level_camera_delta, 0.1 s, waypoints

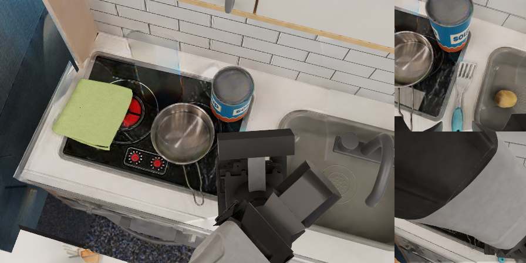R 74 773 121, -3 81 59, 100 -1 7, 43. Camera 814, 0 96 28, 100 0 0

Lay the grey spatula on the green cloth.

R501522505498504501501
